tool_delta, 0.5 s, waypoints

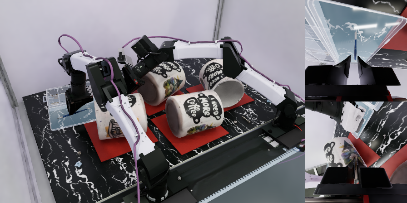R -113 638 904, -76 62 -19, 32 61 72, 0. L -343 714 893, -11 99 5, 48 10 -87, 21. Camera 752, 0 60 80, 100 0 0

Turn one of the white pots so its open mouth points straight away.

R500500500500500500500 L484545447504513434501
